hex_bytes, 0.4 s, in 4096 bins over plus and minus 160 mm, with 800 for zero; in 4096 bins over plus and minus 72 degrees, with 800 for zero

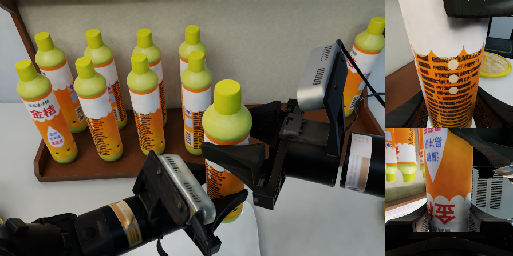R 29 274 248, -90 17 41, -42 -1 -91, 45. L 42 367 244, 85 16 49, 50 0 -87, 42. Camera 550, -1 72 69, 100 1 0

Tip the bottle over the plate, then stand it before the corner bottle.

82980880D802809804FFF8197E17FC8098077FB37B
